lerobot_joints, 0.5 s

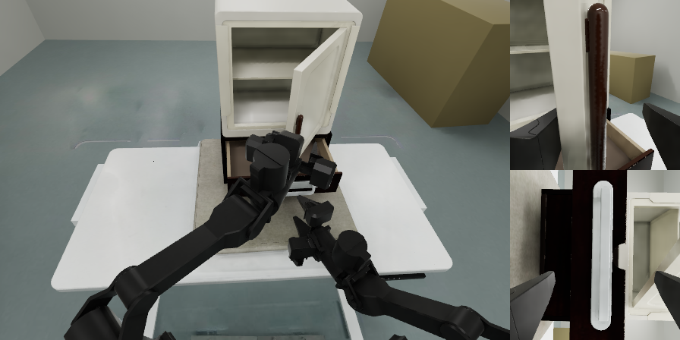R joints 35 71 21 48 9 -90, 326 -57 198, 90 44 -3, 2 2 100, 84. L joints -45 82 74 8 -18 1, 369 -37 391, 90 -44 0, -44 -90 -1, 60. Camera -101 74 778, 70 -2 -71, 0 -100 3
{"right_j1.pos": 34.7, "right_j2.pos": 71.2, "right_j3.pos": 21.5, "right_j4.pos": 48.0, "right_j5.pos": 8.5, "right_j6.pos": -90.3, "right_grip.pos": 98, "left_j1.pos": -44.6, "left_j2.pos": 81.6, "left_j3.pos": 73.6, "left_j4.pos": 8.3, "left_j5.pos": -18.2, "left_j6.pos": 0.7, "left_grip.pos": 70}

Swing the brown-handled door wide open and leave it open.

{"right_j1.pos": 34.7, "right_j2.pos": 71.2, "right_j3.pos": 21.5, "right_j4.pos": 48.0, "right_j5.pos": 8.5, "right_j6.pos": -90.3, "right_grip.pos": 100, "left_j1.pos": -49.1, "left_j2.pos": 83.8, "left_j3.pos": 75.8, "left_j4.pos": 7.8, "left_j5.pos": -22.2, "left_j6.pos": 0.3, "left_grip.pos": 71}
